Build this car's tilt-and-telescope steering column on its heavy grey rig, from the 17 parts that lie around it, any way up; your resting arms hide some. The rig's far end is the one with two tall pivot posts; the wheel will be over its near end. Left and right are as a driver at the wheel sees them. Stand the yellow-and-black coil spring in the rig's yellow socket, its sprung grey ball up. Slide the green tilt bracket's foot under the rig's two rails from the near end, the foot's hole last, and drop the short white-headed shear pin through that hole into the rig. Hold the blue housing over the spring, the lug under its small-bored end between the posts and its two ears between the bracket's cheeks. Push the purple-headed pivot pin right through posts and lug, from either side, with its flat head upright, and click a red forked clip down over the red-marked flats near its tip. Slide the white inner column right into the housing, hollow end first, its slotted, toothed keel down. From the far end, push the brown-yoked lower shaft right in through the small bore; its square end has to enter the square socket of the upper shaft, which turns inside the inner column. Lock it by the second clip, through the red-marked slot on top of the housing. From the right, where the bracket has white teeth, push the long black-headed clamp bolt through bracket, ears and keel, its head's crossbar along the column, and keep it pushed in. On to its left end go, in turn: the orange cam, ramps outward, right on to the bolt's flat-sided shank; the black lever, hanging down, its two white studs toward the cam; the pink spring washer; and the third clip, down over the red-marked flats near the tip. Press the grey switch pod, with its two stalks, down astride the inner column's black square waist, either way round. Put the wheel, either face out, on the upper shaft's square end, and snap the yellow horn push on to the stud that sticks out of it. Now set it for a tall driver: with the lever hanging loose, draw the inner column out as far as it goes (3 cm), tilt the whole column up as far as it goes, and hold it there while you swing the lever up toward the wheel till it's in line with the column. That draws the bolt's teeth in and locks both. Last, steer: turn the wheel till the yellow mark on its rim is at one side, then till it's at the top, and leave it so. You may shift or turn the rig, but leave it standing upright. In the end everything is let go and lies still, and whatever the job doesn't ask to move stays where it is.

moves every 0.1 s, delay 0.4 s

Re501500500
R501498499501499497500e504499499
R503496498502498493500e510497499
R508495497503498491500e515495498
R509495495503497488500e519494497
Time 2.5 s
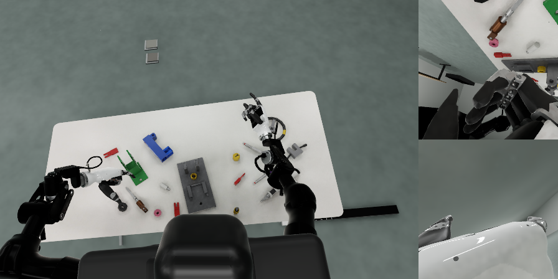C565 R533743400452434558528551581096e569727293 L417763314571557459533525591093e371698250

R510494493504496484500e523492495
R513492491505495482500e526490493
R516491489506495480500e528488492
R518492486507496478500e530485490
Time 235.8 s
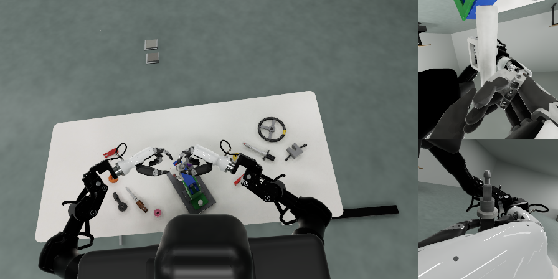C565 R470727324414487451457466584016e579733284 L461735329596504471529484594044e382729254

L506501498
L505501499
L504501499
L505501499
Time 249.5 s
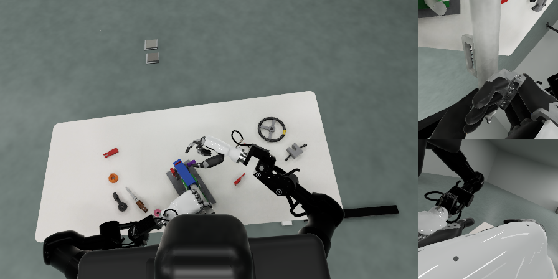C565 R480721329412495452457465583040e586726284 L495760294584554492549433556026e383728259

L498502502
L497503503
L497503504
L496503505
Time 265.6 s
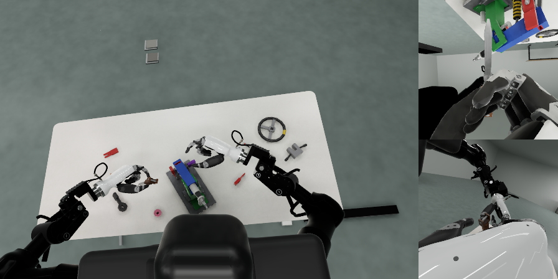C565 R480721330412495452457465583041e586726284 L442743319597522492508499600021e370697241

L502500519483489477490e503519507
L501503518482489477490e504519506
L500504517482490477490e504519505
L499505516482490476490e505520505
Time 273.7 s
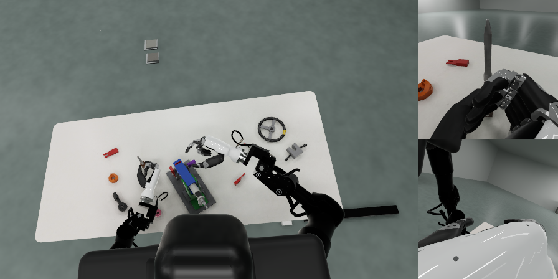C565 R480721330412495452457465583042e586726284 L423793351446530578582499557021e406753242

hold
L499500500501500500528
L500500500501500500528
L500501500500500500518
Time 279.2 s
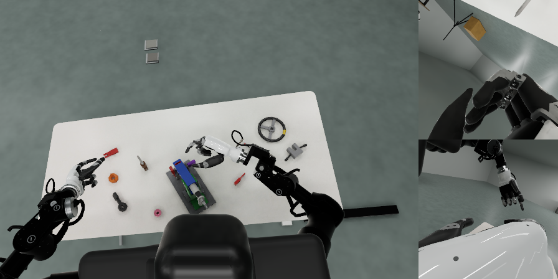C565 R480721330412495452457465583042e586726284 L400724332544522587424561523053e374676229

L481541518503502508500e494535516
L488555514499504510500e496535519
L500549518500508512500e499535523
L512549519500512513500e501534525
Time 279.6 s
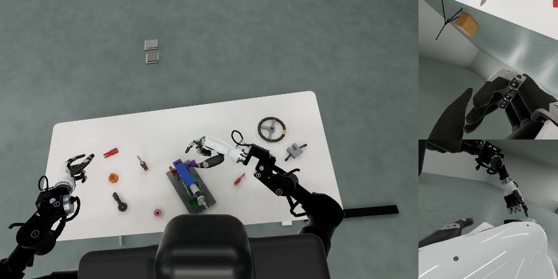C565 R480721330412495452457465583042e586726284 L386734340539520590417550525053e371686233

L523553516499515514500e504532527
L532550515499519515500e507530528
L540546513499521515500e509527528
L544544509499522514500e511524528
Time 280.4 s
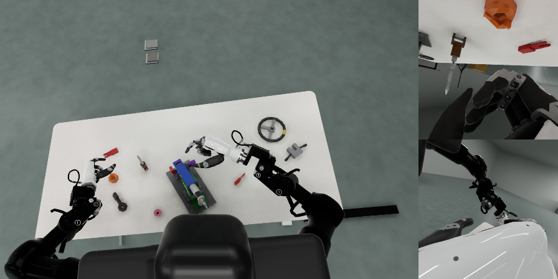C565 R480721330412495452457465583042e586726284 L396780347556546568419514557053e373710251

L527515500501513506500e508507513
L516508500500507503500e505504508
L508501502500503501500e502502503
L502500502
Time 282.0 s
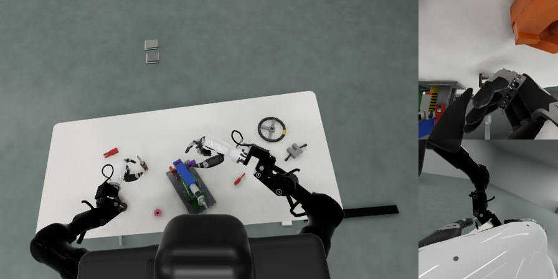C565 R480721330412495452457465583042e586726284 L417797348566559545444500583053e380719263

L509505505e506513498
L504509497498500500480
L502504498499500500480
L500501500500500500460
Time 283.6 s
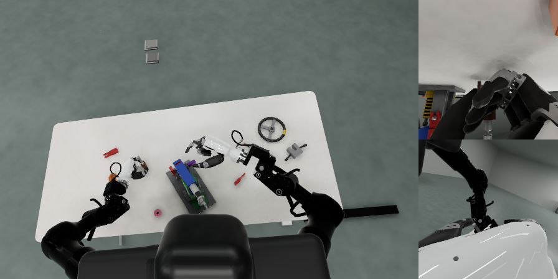C565 R480721330412495452457465583042e586726284 L423798350568559545444501583031e383723264

hold
hold
hold
hold
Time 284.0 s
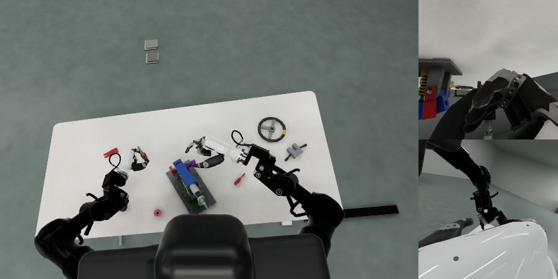C565 R480721330412495452457465583042e586726284 L426786355568558545445500583031e382719266

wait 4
L501499503501501502490e501500503
L506498512504507506490e505500509
L514495523509515511490e510500517
L523493530513522516490e516498525
L530492534514527521490e521496530
L534489535514532525490e525493534
L534490533513534529490e528489534
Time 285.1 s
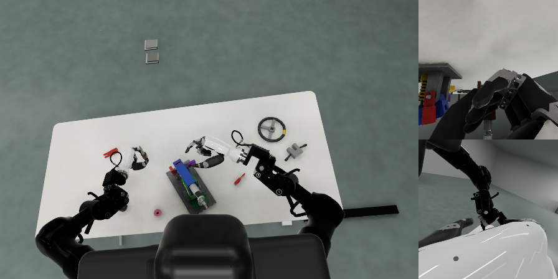C565 R480721330412495452457465583042e586726284 L427786359566563542454490588031e384718269

L529491530512534532490e531486533
L523491527510533532490e532484531
L513489526508529531490e530483526
L505486524506523528490e527484521
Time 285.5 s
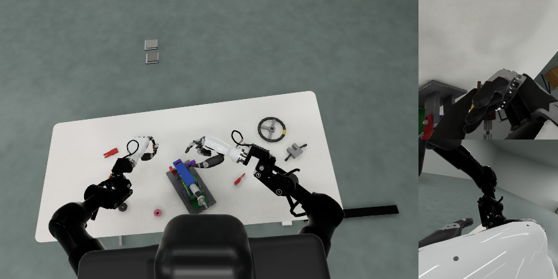C565 R480721330412495452457465583042e586726284 L438786370554580527506465593031e393715280

L501487519505516522490e521486515
L501489513503509513490e513491509
L504493506502504505490e506496504
L504497502
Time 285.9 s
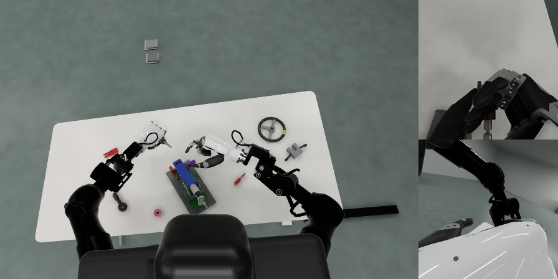C565 R480721330412495452457465583042e586726284 L442784379522596519559471575031e403710290

L503499500
L503499500
L502499500
hold
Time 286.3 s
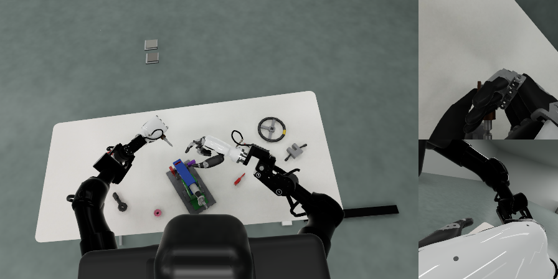C565 R480721330412495452457465583042e586726284 L441782382512597521568477570031e407707293

L501508498500504506490e505501502
L502524493501511520490e513503505
L504531491504517529490e520504507
L508523493504515523490e517503506
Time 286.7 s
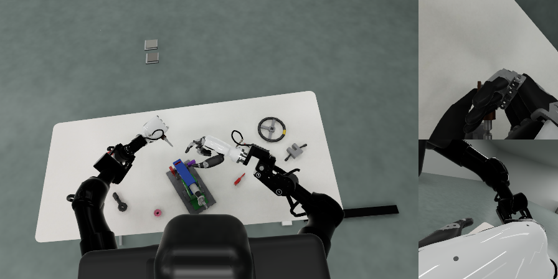C565 R480721330412495452457465583042e586726284 L442782382512597521568477570031e408707293

L508508497502507509490e509502503
L503501500
hold
hold
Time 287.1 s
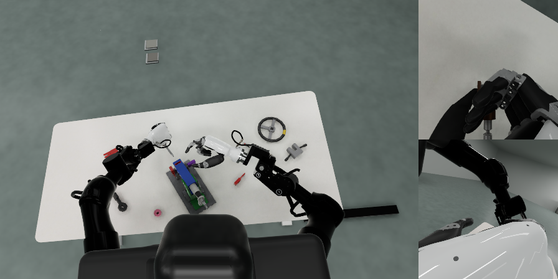C565 R480721330412495452457465583042e586726284 L442792379484595526584499554031e412708294

hold
hold
L501500498
L502500497
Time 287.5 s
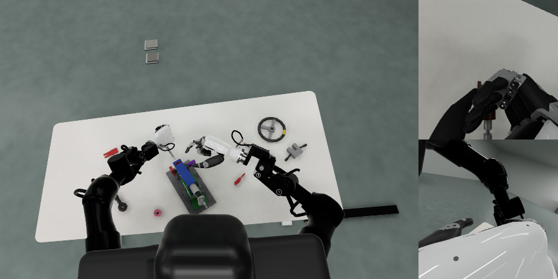C565 R480721330412495452457465583042e586726284 L442792379483595527585500553031e414708295

L501499498
L499498498
L499499498500500500490
L499499498
L500498498
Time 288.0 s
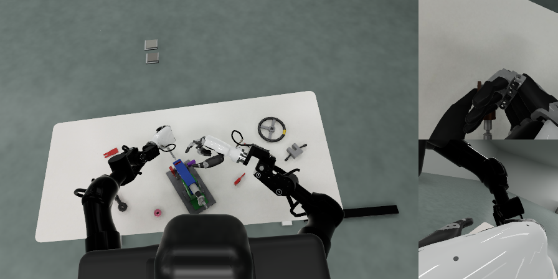C565 R480721330412495452457465583042e586726284 L444792378484595526585500553031e414708295

L500498498
L499498498
L499498497
L499498498
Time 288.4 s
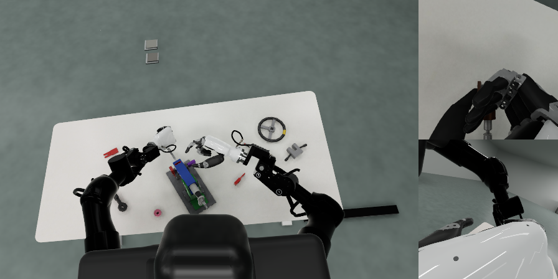C565 R480721330412495452457465583042e586726284 L444792376484595526585500552031e413707295

L499498498
L499498498
L499498497
L499498498
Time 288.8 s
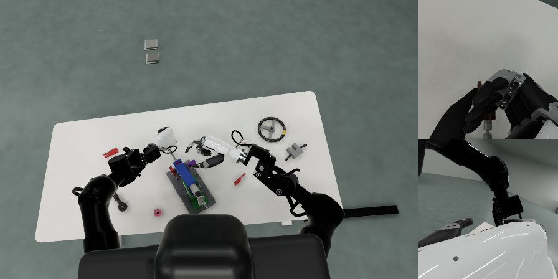C565 R480721330412495452457465583042e586726284 L445792375484595526585500552031e412706295

L499498499
L499499500
L499499499
L499499498
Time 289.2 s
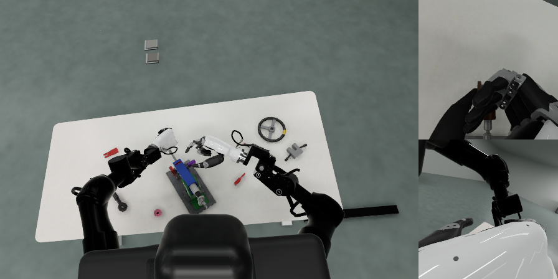C565 R480721330412495452457465583042e586726284 L446791374484595526585500552031e411705295

L499498498
L499498498
L499498498
L500499498
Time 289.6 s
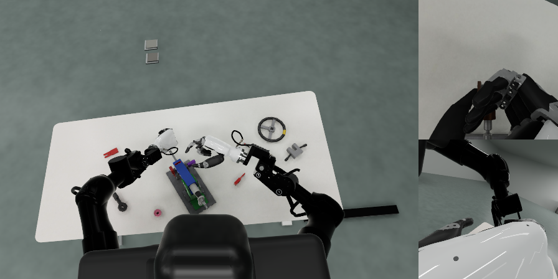C565 R480721330412495452457465583042e586726284 L446791373484595526585500552031e411704295

L500499498
L501499497
L502499497
L502499497
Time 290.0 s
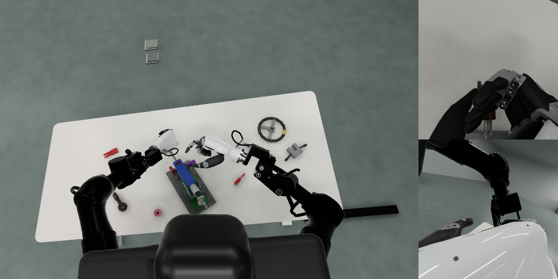C565 R480721330412495452457465583042e586726284 L447790372484595526585500553031e410703295

L503499496
L503499496
L502499496
L501498497
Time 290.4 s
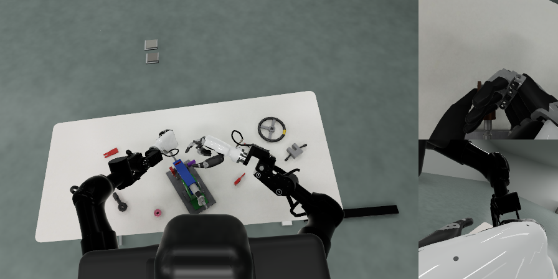C565 R480721330412495452457465583042e586726284 L447790371483595526585500553031e410702295

L501498497
L501498497
L501499497
L501499498
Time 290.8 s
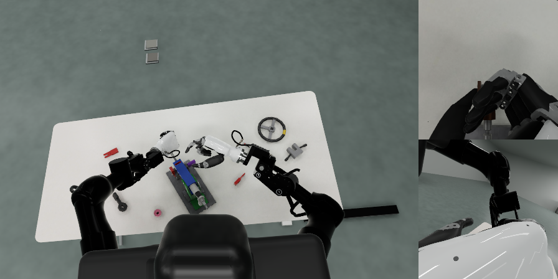C565 R480721330412495452457465583042e586726284 L449790370484595526585500553031e410701294

L501498497
L501498497
L501499498
L500499498
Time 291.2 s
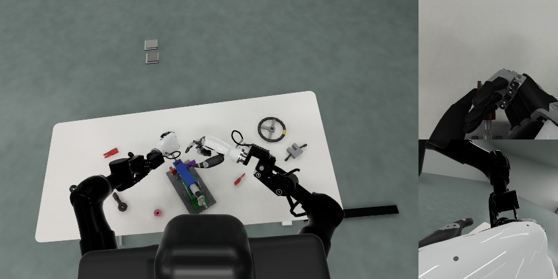C565 R480721330412495452457465583042e586726284 L449789369484595526585500553031e409701294

L501498497
L501498497
L501499498
L500499498
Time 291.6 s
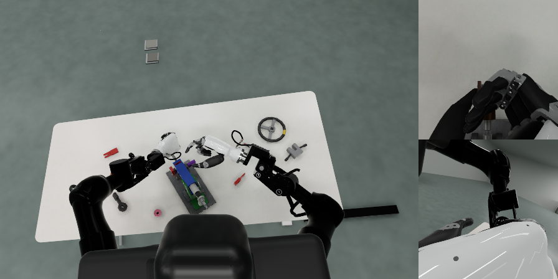C565 R480721330412495452457465583042e586726284 L450789367484595526585500553031e409700294

L501499497
L501499497
L501499498
L501499497
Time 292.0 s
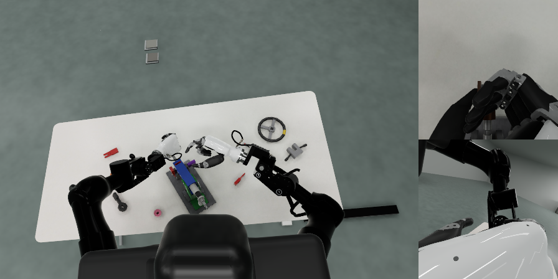C565 R480721330412495452457465583042e586726284 L451788366484595526585500553031e408699294

L501498497
L502498497
L501498497
L501499497
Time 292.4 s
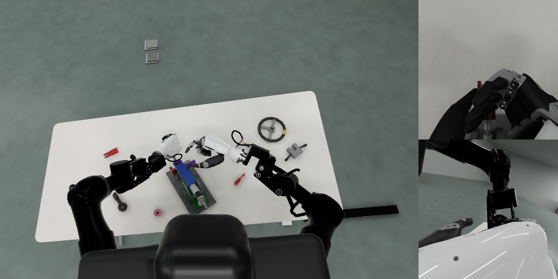C565 R480721330412495452457465583042e586726284 L451788365484595526585500553031e408699294

L501499497
L501498497
L502498497
L502498497
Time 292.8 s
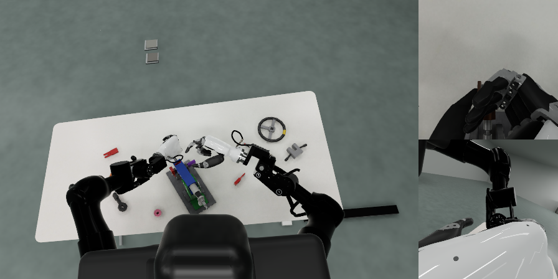C565 R480721330412495452457465583042e586726284 L452787364484595526585500553031e408698294

L501499497
L501499497
L501499498
hold
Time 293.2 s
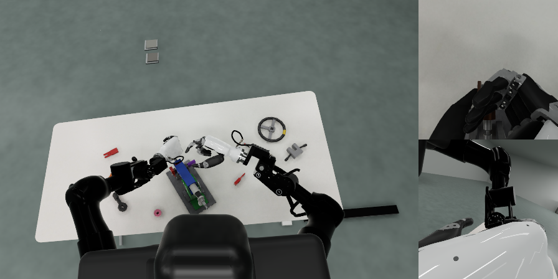C565 R480721330412495452457465583042e586726284 L453787363483595526585500553031e408697294

L501499498
L502498497
L502498497
L502498498
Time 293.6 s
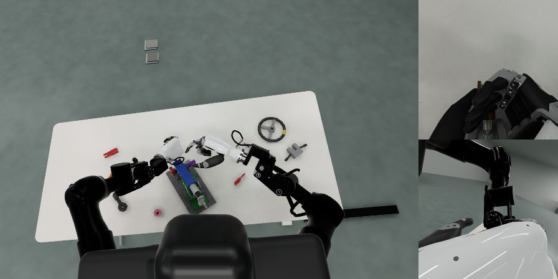C565 R480721330412495452457465583042e586726284 L453787362483595526585500553031e407697294

L501499498
L502499497
L502498497
L502498496
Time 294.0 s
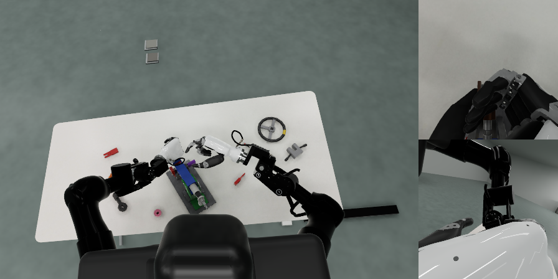C565 R480721330412495452457465583042e586726284 L454786361483595526585501553031e407697294

L503499496
L500500500
L500500500
hold
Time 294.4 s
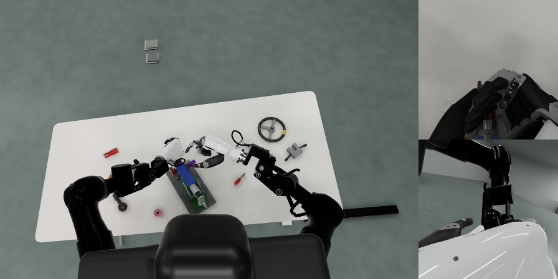C565 R480721330412495452457465583042e586726284 L454786360483595527585500553031e407696294

hold
hold
hold
L500500499501500501490
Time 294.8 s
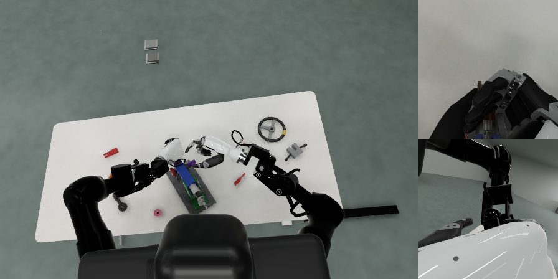C565 R480721330412495452457465583043e586726284 L454786360483595526585500553031e407696294

L499499500
hold
hold
hold
hold
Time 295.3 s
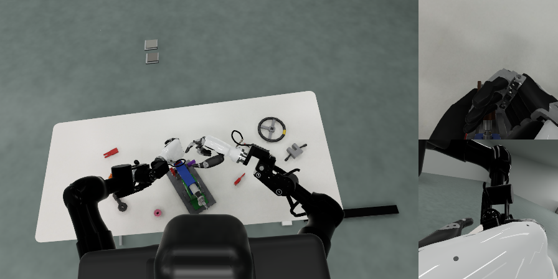C565 R480721330412495452457465583043e586726284 L454785360483595527585500553031e407696294

L501500500
L502500500501501500490
L502500499
L502501498499500499490
L502501497
L502501496498499499490
L502500496499498500490
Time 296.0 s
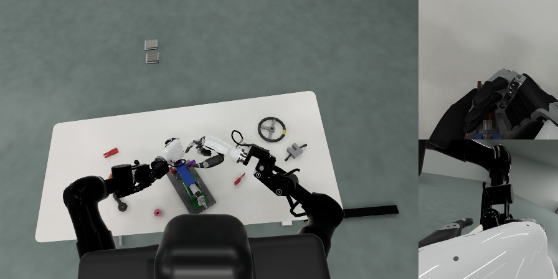C565 R480721330412495452457465583043e586726284 L455785360483594528585500552031e407696294

L502499497500498501490
L503499497501500501490
L503498498502501501490
L503499498501502500490
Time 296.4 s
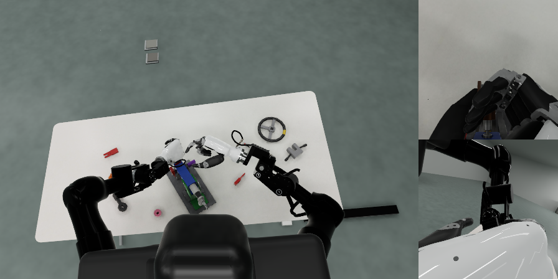C565 R480721330412495452457465583043e586726284 L454785359483595526584500554031e407696293

L503500498
L503500497
L503499496
L503499496
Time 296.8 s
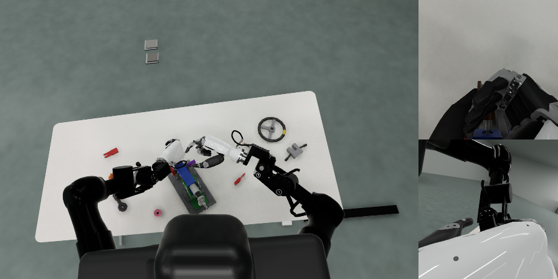C565 R480721330412495452457465583043e586726284 L455785358482594528584500554031e407695294

L503500496
L503500496499500499490
L503500496
L503500497
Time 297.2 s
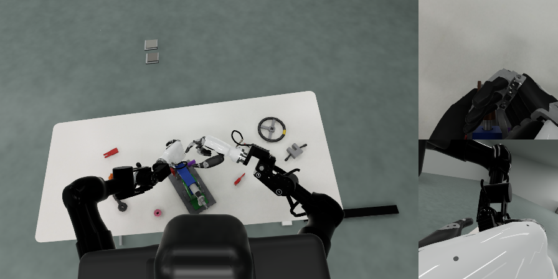C565 R480721330412495452457465583043e586726284 L456784357482594528585500553031e407695293

L502500497499499500490
L502500496499498500490
L502499497500499501490
L503499498501501501490
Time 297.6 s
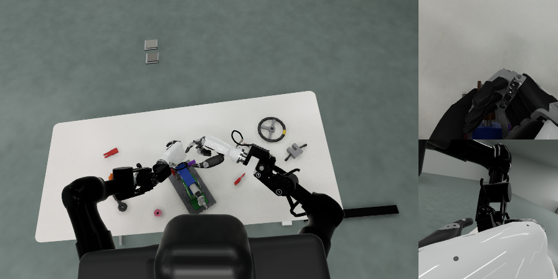C565 R480721330412495452457465583043e586726284 L456784356483595528585500553031e406695293

L504499498501502500490
L504499498500502499490
L503500498
L502500498499500499490
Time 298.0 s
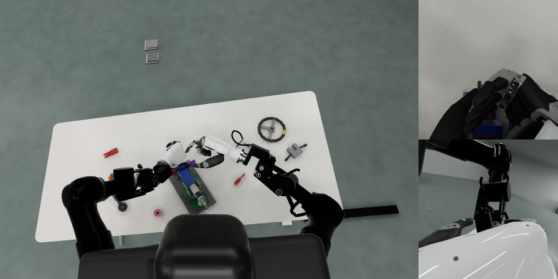C565 R480721330412495452457465583043e586726284 L457784355481594528584501554031e407694293

L501500499
hold
hold
hold
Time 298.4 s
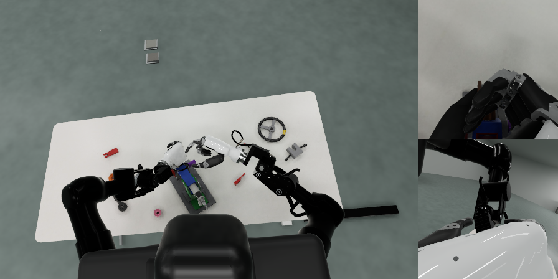C565 R480721330412495452457465583043e586726284 L457784355482594528585500553031e406694293

L501500499500500500520
L501500499500500500520
L501500500500500500516
L500500501500500500505
hold
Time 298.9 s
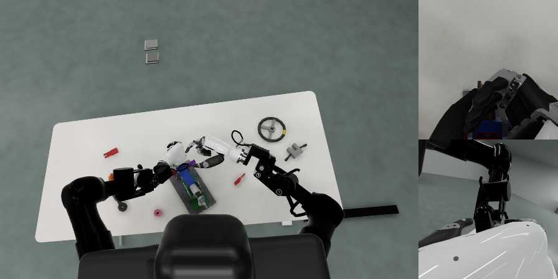C565 R480721330412495452457465583043e586726284 L457784355483595527585500553031e406694293

hold
hold
L500487500
L500474500
